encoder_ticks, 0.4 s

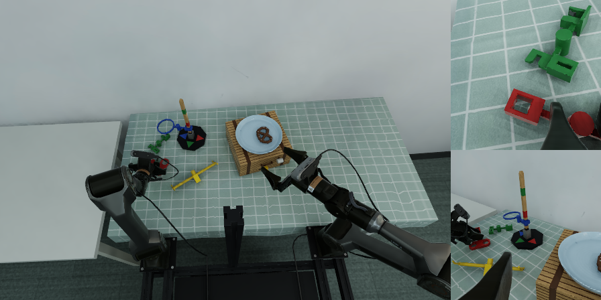R joints 42 42 -18 -1 -10 1, 204 -115 264, 75 64 -13, 64 -76 -8, 100. L joints 17 106 -25 25 -39 0, 359 339 31, 80 -6 -60, -18 -97 -14, 31. Camera -155 49 981, 50 -1 -87, -7 -100 -2
2524,2528,1842,2041,1929,2058,100,2240,3253,1762,2336,1606,2051,31

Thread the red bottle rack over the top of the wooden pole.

2524,2528,1842,2041,1929,2058,100,2240,3254,1761,2335,1605,2053,0
